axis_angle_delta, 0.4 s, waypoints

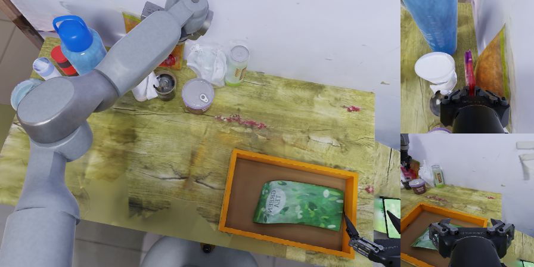R 305 -334 197, 80 23 -56, 28 -96 1, 102. L 683 274 111, 15 37 -92, 99 -11 12, 14. Camera 202 64 936, 29 4 -96, 18 -98 1

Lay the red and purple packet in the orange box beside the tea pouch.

left position: -1.3 -4.0 9.4; rotation: -0.17 -0.70 -0.69 14.4; gripper: 0.0
